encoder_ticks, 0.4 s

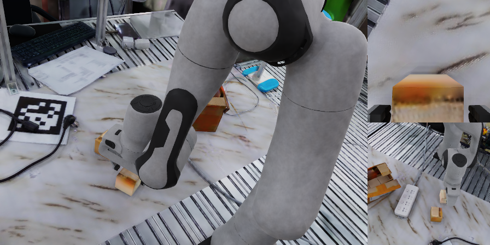R joints 21 18 0 -161 -12 180 -42, 322 143 53, 1 1 -100, 87 50 1, 78. Camera -90 470 815, 47 -54 -69, -56 -79 24
2286,2256,2048,213,1914,4096,1569,78

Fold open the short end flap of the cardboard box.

2282,2249,2051,207,1911,4092,1565,76
